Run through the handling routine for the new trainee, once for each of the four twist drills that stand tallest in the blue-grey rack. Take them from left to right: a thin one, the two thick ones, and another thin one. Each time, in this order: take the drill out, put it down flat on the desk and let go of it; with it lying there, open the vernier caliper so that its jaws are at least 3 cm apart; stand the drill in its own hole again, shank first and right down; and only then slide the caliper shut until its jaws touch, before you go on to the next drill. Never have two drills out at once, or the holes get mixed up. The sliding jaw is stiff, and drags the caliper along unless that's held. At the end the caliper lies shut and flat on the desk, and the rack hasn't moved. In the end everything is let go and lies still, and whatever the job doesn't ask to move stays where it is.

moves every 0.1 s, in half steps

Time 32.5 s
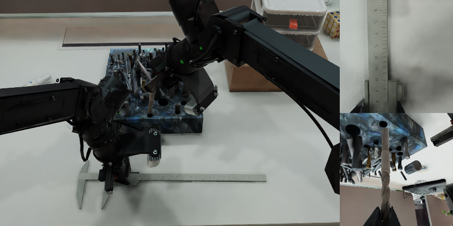C549 R491635390447575540438498421009 L477682361528596498501498400029

hold
hold
R500504500
R500508502502496500491
R500510504
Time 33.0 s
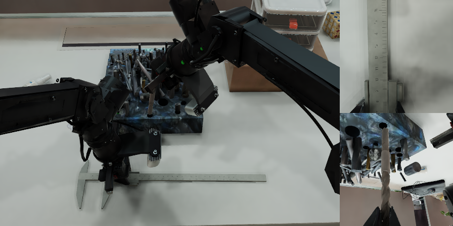C549 R491636390446575539439498421009 L477682361528596498501498400029

R502510504502494500491
R500508504502494500491
R500510504502494500491
R498510502
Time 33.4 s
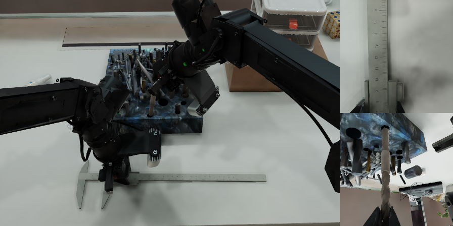C549 R492638391445575538442499419009 L477682361528596498501498400029

R498508502502496500491
R498508502502494500491
R500508502
R500510502500496500491
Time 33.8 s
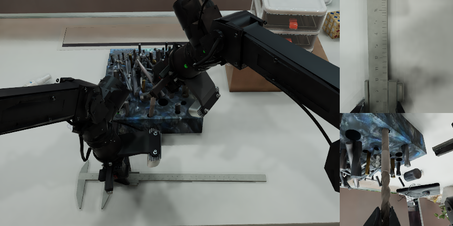C549 R492639391444575537444499417009 L477682361528596498501498400029

R498508502
R498508500500496500491
R500506502
R498510502
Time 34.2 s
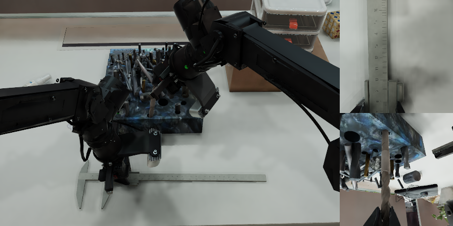C549 R492640391444575535446499416009 L477682361528596498501498400029

R498512502
R494514504498500496491
R492514505497500492491
R494512504497500492491
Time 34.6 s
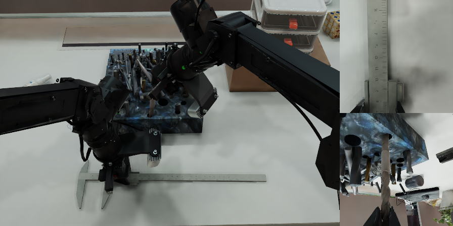C549 R491642392445576534446499416009 L477682361528596498501498400029

R496510502497500492491
R494510504497502490491
R494510502497502490491
R496514502497502490491
